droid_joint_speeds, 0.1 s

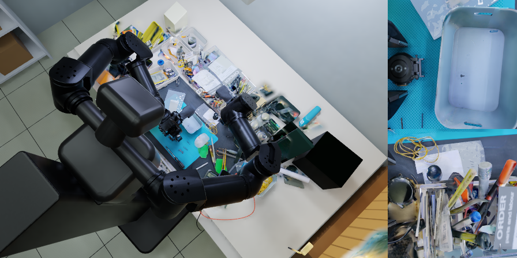R joints -61 -32 86 -94 -21 64 41, 446 -121 69, 3 14 -99, 98 -17 0, 71. L joints -63 27 -121 -117 140 -12 67, 201 26 26, 0 0 -100, -6 -100 0, 59. Camera 32 -283 1234, 21 20 -96, 70 -72 0

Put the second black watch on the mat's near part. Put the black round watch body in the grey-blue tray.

[0.12, 0.10, 0.02, 0.24, 0.03, -0.23, -0.06, 0.33, 0.02, -0.02, -0.01, 0.07, -0.01, 0.02, -0.04, 0.44]
